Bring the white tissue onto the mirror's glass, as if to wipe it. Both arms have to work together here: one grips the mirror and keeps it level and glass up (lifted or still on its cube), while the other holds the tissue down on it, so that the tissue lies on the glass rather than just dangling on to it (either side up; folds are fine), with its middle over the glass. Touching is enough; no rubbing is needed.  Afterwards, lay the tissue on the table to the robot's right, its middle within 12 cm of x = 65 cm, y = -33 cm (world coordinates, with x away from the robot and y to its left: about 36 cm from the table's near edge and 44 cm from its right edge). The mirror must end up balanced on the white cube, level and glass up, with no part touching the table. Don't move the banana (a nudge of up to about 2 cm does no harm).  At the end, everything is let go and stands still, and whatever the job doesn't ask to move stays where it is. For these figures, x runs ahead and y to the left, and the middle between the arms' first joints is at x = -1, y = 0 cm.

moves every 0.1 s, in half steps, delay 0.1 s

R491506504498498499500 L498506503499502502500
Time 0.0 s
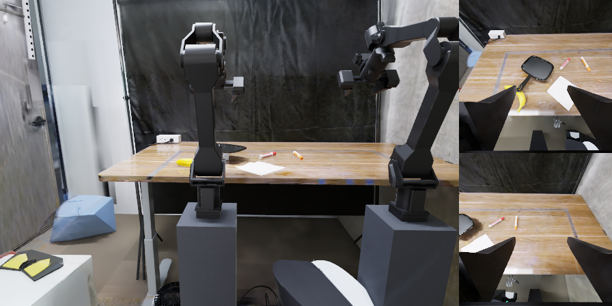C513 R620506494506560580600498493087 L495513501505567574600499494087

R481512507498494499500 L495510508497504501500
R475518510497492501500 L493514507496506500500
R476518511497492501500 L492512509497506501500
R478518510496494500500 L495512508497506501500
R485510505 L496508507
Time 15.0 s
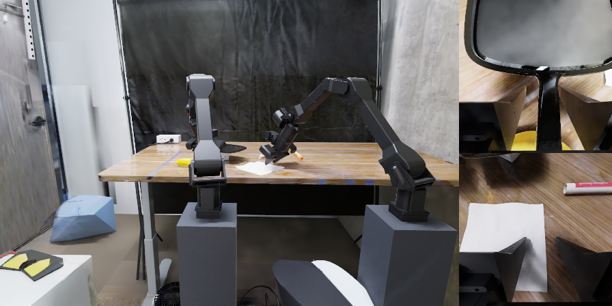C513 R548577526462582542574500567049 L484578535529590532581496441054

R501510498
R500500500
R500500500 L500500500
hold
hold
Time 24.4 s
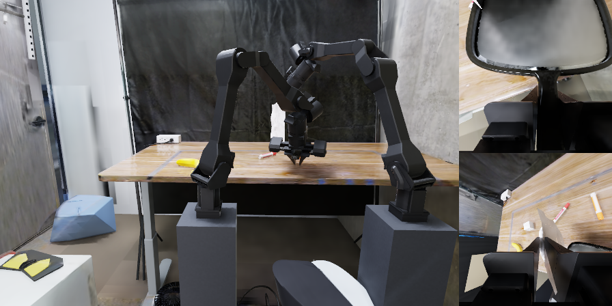C513 R553513523455569556583556497007 L566569483517588545593501463011

L511498497
L510500499
L511498497501498498490
L509498496
L508498498
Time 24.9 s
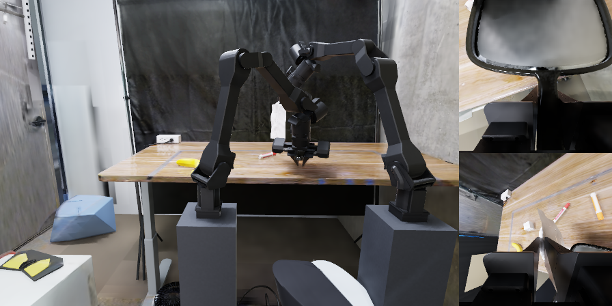C513 R553513523455569556583556497007 L568569481516588545593501464011

L508498498
L510498499
L508500498
L509500496
L509500496500498500490
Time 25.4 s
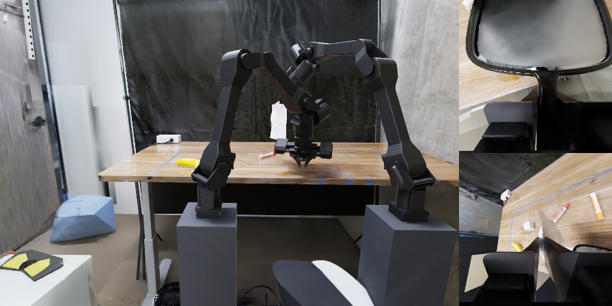C513 R553513523455569556583556497007 L569570481516588545593501464011

L510498499
L506496499
L502496501
hold
hold
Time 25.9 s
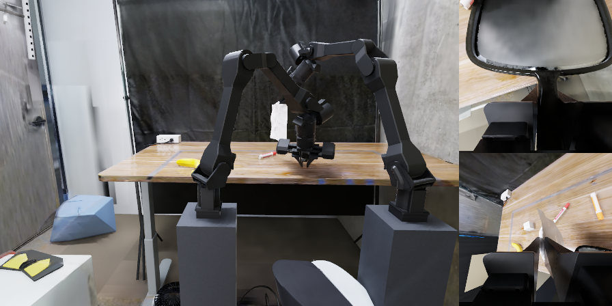C513 R553513523455569556583556497007 L571570480516588545594501465011

hold
hold
hold
hold
hold
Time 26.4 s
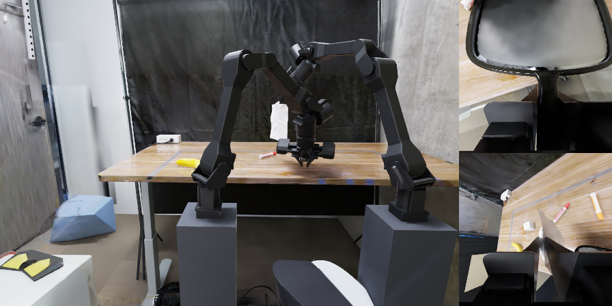C513 R553513523455569556583556497007 L571570480516588545594501465011

hold
hold
hold
hold
hold
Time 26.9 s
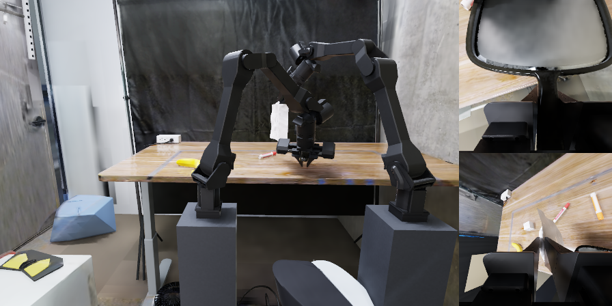C513 R553513523455569556583556497007 L571570480516588545594501465011

hold
hold
hold
hold
hold
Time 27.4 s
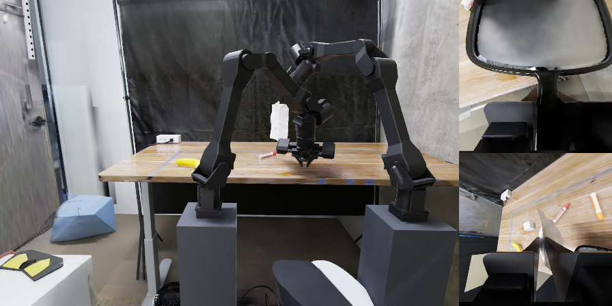C513 R553513523455569556583556497007 L571570480516588545594501465011

hold
hold
hold
hold
hold
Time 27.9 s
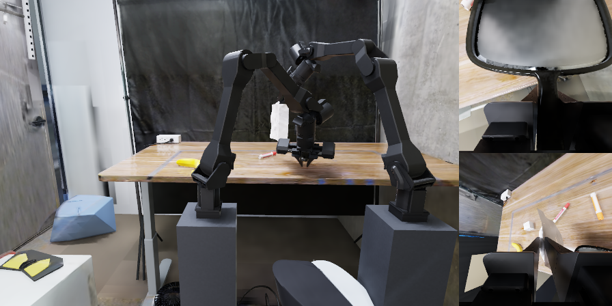C513 R553513523455569556583556497007 L571570480516588545594501465011

hold
hold
hold
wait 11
R500514500
R500524500
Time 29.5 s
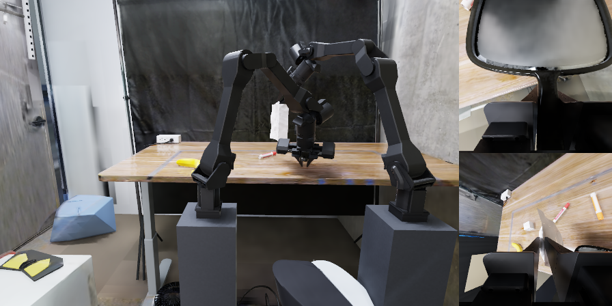C513 R553513523455569556583556497007 L571570480516588545594501465011

R503530499 L501498503503500499490
R503528499
R503528499502498501494 L499500502
R501530498 L497498501
R503526499
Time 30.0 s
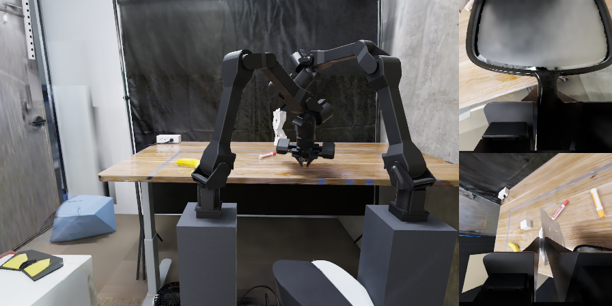C513 R553521523455569556583556497007 L571569480516587546594501465011

R502522497
R504526498
R504530498 L496500502
R503530499
R503528499
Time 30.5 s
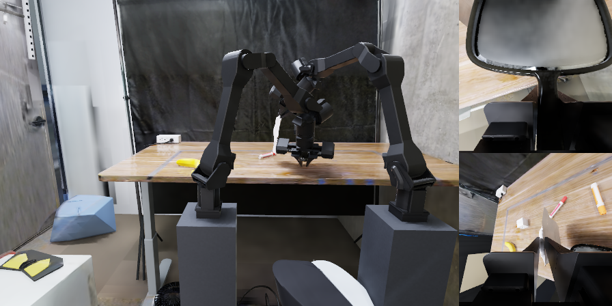C513 R554528522455569556583556497007 L570570481516587546594501466011

R504526498 L497498501
R504528498
R503526499 L497500501
R507524497 L493500503
R512524496 L493500503
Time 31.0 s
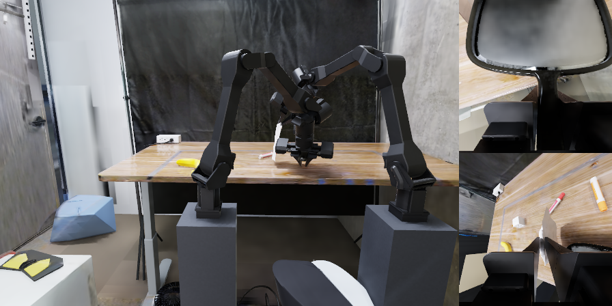C513 R555534521455569556583556497007 L570569481516587546594501466011

R513524494 L493500503
R513524494 L493500503
R513524494 L492500502
R513526494 L492498502
R510522495 L492500502
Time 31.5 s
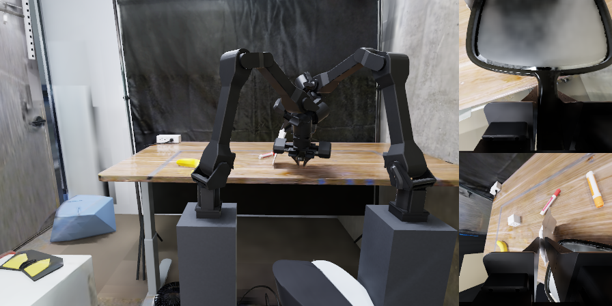C513 R559541520455569556583556497007 L568569482516587546594501466011

R513518494 L492500502
R519514493 L489502503
R522518490 L488500504
R522520490 L488500504
R518518490 L488498504
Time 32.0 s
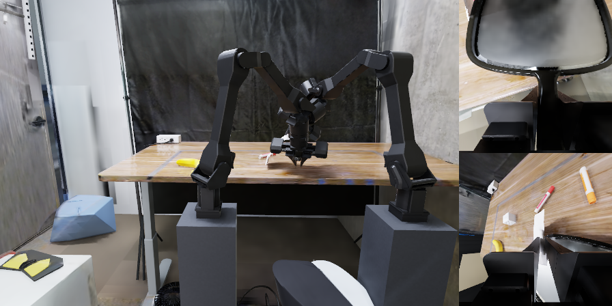C513 R563546518455569556583556497007 L565569482516587546594501466010

R519514493 L488500504
R519516493 L488500504
R520516491 L488500504
R522518490 L488498504
R521518492 L488500504
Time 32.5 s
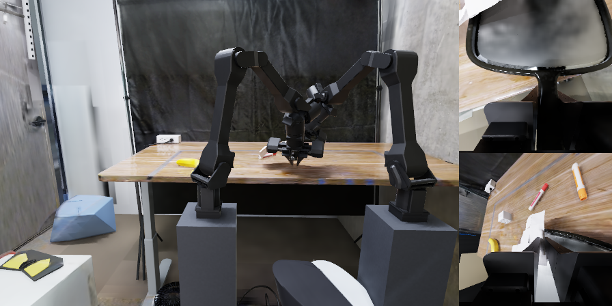C513 R568550516455569556582556497007 L563569483516587546594501466010

R519516493 L488500504
R517514492 L489500503
R512510496 L493500503
R510508495 L492500502
R512506496 L492498502
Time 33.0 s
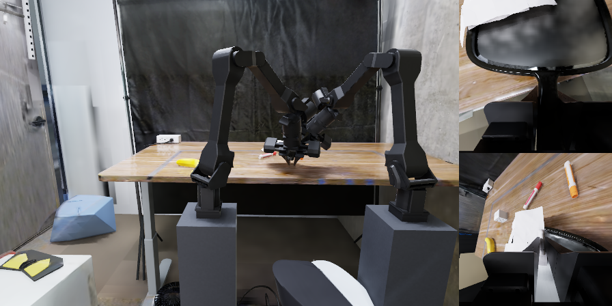C513 R572554514455569557582557497007 L560569484516587546594501466010

R513510494 L492500502
R513508494 L495500504
R510508495 L493498503
R509506494 L493496503
R509506496 L495498504
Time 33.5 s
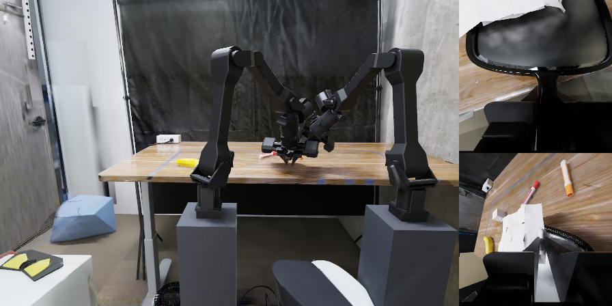C513 R575555513454568557582557498007 L558569485516588546594501465010

R508508495 L495500504
R508506495 L496498502
R506508494 L494498501
R508506498 L496496502
R506504499
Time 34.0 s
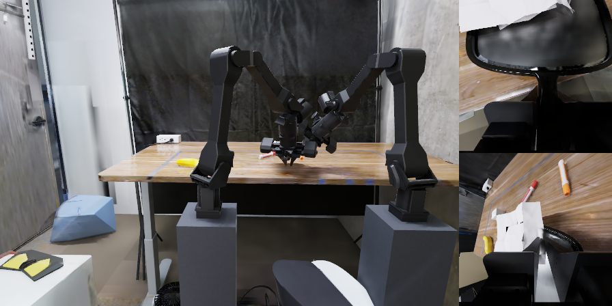C513 R577556512454568557582557498007 L557570485516588545594501465010

R507506497 L498496503
R507506497 L498496503
R509508494 L495496504
R508506495 L495498504
R508508495 L495498504
